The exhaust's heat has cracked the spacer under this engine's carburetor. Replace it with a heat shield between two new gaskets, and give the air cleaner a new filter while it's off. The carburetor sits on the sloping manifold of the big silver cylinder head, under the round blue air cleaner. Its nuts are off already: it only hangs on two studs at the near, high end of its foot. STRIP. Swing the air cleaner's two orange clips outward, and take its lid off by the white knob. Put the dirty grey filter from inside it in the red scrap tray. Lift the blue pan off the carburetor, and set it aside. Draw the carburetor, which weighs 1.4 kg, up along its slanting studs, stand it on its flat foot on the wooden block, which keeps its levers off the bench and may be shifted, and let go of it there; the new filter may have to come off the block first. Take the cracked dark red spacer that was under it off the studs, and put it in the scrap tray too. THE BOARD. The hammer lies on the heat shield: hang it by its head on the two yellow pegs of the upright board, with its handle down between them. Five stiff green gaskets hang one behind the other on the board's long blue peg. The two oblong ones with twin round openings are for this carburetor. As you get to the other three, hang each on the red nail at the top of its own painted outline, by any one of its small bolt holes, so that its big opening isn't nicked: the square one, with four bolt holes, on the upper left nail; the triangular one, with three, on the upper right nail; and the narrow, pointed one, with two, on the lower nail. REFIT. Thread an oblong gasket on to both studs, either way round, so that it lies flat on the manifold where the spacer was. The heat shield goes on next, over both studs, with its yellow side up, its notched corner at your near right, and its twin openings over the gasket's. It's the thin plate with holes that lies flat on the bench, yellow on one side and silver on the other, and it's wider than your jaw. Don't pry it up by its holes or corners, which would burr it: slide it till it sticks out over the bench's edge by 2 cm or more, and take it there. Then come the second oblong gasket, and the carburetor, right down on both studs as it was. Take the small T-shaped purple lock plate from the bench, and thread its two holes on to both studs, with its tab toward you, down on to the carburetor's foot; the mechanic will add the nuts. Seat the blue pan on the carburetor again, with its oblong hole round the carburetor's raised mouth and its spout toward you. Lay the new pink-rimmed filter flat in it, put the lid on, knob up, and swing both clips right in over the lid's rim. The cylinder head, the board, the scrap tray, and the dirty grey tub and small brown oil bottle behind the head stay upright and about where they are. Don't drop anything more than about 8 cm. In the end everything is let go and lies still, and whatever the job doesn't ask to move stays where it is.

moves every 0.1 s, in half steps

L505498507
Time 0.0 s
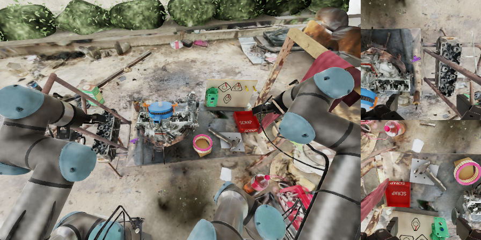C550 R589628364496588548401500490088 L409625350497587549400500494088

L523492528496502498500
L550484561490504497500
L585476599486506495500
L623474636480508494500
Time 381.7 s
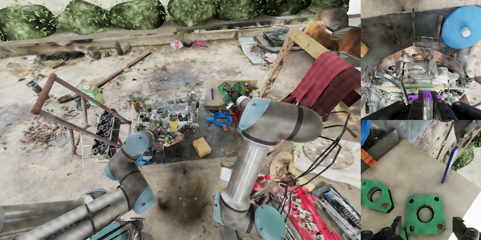C550 R579676459478532592435425511079 L464671368503576565400502503014

L508510521498500500490
L508508519
L508508517
L509506515
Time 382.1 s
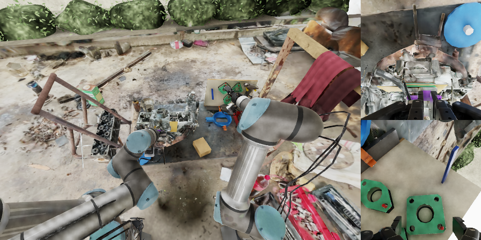C550 R579676459478532592435425511079 L466673371503576565400502503014

L509506515
L507504511
L505504511
L505502509
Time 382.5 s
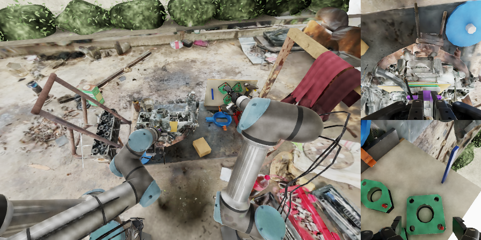C550 R579676459478532592435425511079 L467673372503576565400502503014

L503502508
L503502508
L503502508
L503502508
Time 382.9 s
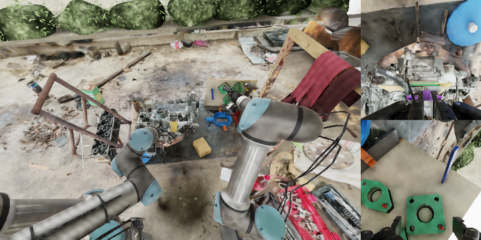C550 R579676459478532592435425511079 L467674373503576565400502503014

L503502508
L503502506
L501504506
L501504506
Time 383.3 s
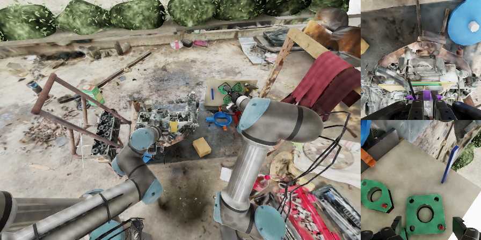C550 R579676459478532592435425511079 L468674374503576565400502503014

L501504506
L501502506
L501502506
L501502506
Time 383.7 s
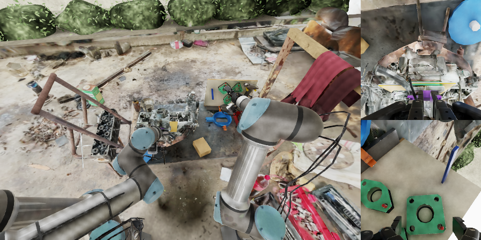C550 R579676459478532592435425511079 L468674375503576565400502503014

L501502506
L502500504
L500500504
hold
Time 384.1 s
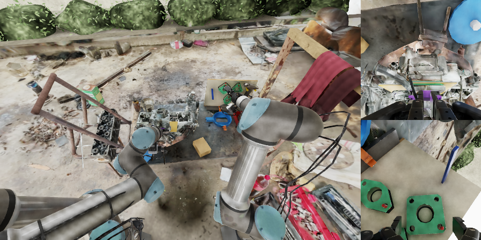C550 R579676459478532592435425511079 L468675375503576565400502503014

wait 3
L498500500498500502490
L500502500496500502490
L500502500492500501490
L500504500490500501490
L500504500490500501490
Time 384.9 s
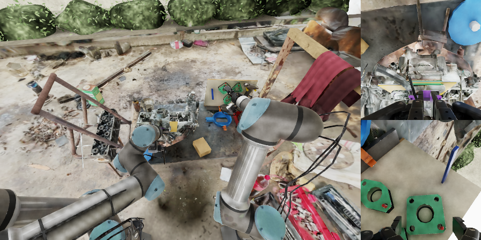C550 R579676459478532592435425511079 L468675375503578562400502503014

L500504498488500501490
L500504498488500501490
L500506498486500501490
L500506498486500501490
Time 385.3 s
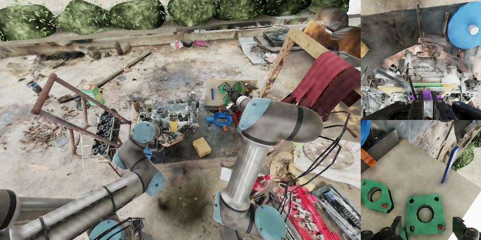C550 R579676459478532592435425511079 L468675375503581559400501503014

L500506498486500499490
L500504498488500499490
L500506498492502499490
L500504498
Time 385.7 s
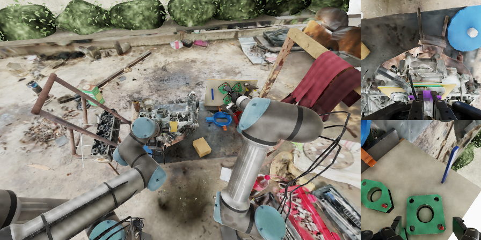C550 R579676459478532592435425511079 L468675375503584555400502503014

L500504498
L500504498
L500504498
hold
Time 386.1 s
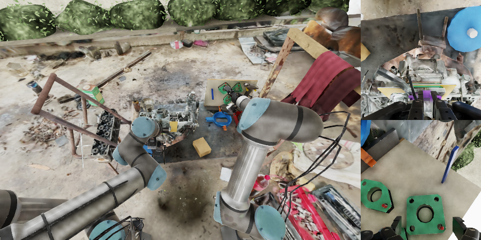C550 R579676459478532592435425511079 L468676375504584554400502503014

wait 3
L500504498496500500490
L500504498
L500504498494500501490
hold
hold
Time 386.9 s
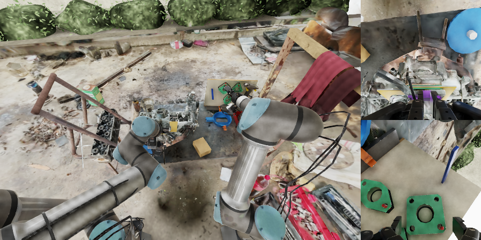C550 R579676459478532592435425511079 L468676375503585552400502503014

L500500500498500500514
L500500500498500500507
L500500500500500500507
L500498500500500500507
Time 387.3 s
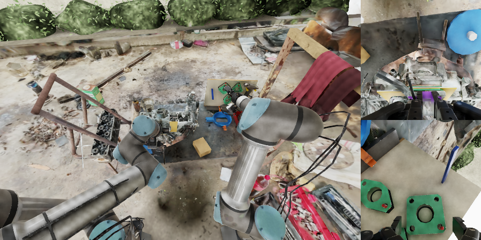C550 R579676459478532592435425511079 L468677375503586551400502503020

hold
hold
hold
hold
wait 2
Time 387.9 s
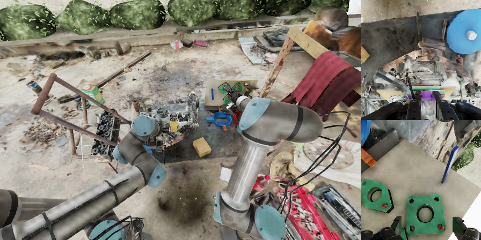C550 R579676459478532592435425511079 L468676375503586552400502503020

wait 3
L501498490
L502494482
L500494482
L498494478
